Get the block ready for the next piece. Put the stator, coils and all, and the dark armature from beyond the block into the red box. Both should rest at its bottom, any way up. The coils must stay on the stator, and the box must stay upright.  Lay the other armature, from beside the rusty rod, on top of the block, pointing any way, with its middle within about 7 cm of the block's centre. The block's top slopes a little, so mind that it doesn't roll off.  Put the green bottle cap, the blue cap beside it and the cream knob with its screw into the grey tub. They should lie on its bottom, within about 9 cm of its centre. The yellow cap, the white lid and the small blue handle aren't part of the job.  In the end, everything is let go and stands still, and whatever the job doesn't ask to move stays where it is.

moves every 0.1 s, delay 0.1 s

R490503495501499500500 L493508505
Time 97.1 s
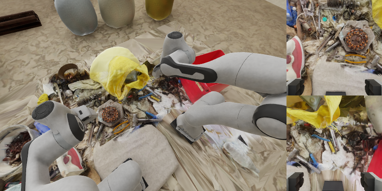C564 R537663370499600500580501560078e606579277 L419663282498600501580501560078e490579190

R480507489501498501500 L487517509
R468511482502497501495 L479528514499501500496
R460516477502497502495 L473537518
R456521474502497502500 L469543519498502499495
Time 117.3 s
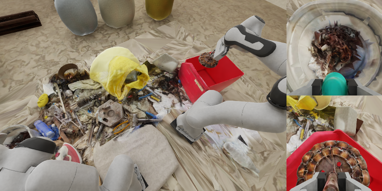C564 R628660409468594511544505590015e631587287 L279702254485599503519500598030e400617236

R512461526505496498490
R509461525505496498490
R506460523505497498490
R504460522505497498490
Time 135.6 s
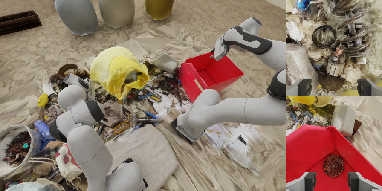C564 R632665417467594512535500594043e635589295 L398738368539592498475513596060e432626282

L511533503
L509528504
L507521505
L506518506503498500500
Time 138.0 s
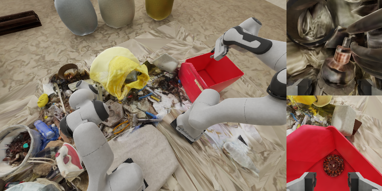C564 R632666417468594512535500594043e635589295 L406758368539592499474512596060e433637286

hold
hold
hold
hold
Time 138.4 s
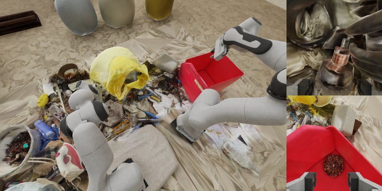C564 R632666417468594512535500594043e635589295 L406758368539592500473512596060e432638286

hold
hold
hold
hold
L501500499500501501460
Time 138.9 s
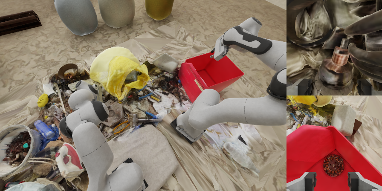C564 R632666417468594512535500594043e635589295 L406758369539592500474511596060e432638286

L501500499499501501460
L500499500500500501460
L500499500500500501460
L500499500500500501460
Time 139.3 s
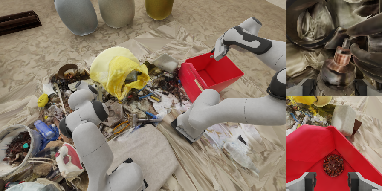C564 R632666417468594512535500594043e635589295 L406758368540592499474512596050e432637286

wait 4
L500493499500494501490
L500488498500487501490
L496480495500481501490
L492473492500477501490
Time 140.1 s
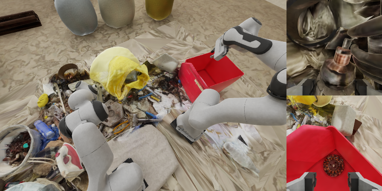C564 R632666417468594512535500594043e635589295 L406758368540592501470512595050e432636286

L486463489500477502490
L481454486499477501490
L476441478499479500490
L473432472498479499490
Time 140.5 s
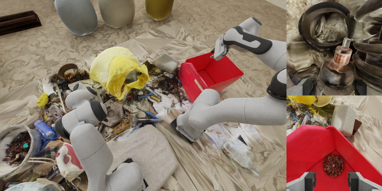C564 R632666417468594512535500594043e635589295 L401753366537592511450510586050e432629283

L482431464499479498490
L488434456500478497490
L508445453502479496490
L526456453503480495490
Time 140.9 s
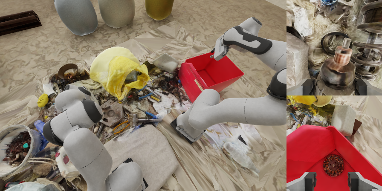C564 R632665417468594512535500594043e635589295 L394739358535592520434509574050e432616277

L539464455503482495490
L545468457504483495490
L544469458505484495490
L541469459507484495490
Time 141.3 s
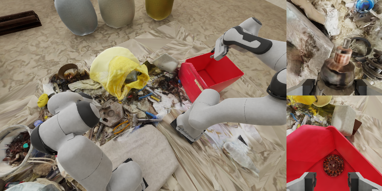C564 R632665417468594512535500594043e635589295 L403736348534590528422510562050e434605271

L539472459507484495490
L537475459506485496490
L536481460506486496490
L535486464506487496490
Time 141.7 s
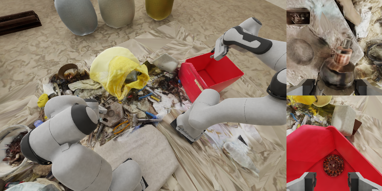C564 R632665417468594512535500594043e635589295 L415734336532586540412511547050e436598264

L525486475505491497490
L520489481505492498490
L515490487505492498490
L510488492505494499490
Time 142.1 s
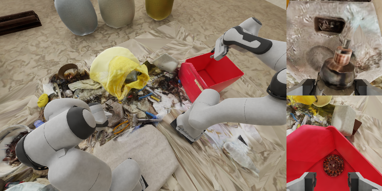C564 R632665417468594512535500594043e635589295 L422737328529584545408512538050e436596262

L508492496504497499490
L505496499504498499490
L503496502504499500490
L502499503503500499490
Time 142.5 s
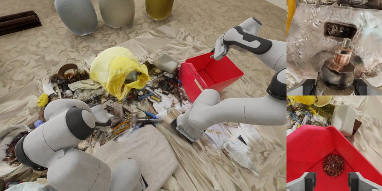C564 R632665417468594512535500594043e635589295 L424738326529584547407512535050e435596262

L501500504
L500500506503499499490
L499499508503499500490
L498498510504499500490
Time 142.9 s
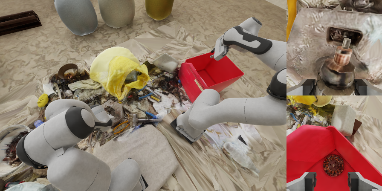C564 R632665417468594512535500594043e635589295 L425741324529584546408513536050e434597263

L497497511504499500490
L497497512504499500490
L496496512504499500490
L496495511504499500490
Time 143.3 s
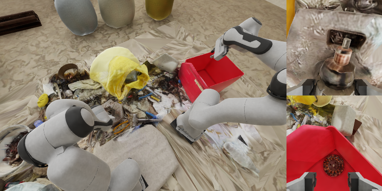C564 R632665417468594512535500594043e635589295 L426743324529584546408513536050e433598264

L496494511504499500490
L496494511503499500490
L496494511503499500490
L496494511503499500490
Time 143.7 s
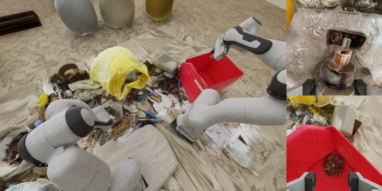C564 R632665417468594512535500594043e635589295 L426743324529584546408512536050e433599264

L496494511503499500490
L497494510503499500490
L498494507
L500496503
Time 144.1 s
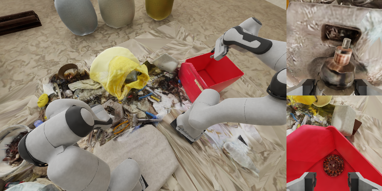C564 R632665417468594512535500594043e635589295 L424742327528583548407511535050e433599264

L502497501
L502498499
L502498499
L501498499
